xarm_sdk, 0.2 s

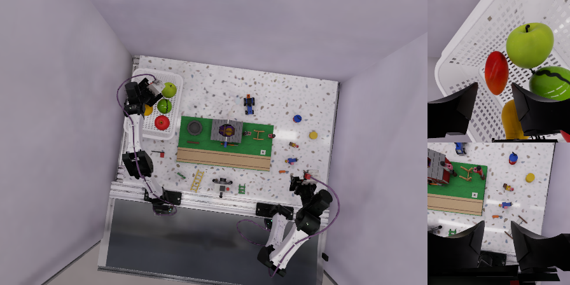R 211 -335 237, 75 12 -65, 15 -99 0, 52. L 548 430 83, 66 -19 -73, -59 -73 -34, 71. Camera 274 52 1429, 4 1 -100, 13 -99 -1
right.set_servo_cartesian([210.5, -334.9, 237.1, -179.7, -49.5, 8.5])
right.set_gripper_position(512)
left.set_servo_cartesian([548.4, 430.0, 83.4, -155.3, -36.5, -54.1])
left.set_gripper_position(692)

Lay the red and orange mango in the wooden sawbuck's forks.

right.set_servo_cartesian([210.6, -335.1, 237.2, -179.7, -49.5, 8.5])
right.set_gripper_position(513)
left.set_servo_cartesian([555.0, 428.7, 69.0, -155.8, -36.3, -55.4])
left.set_gripper_position(682)
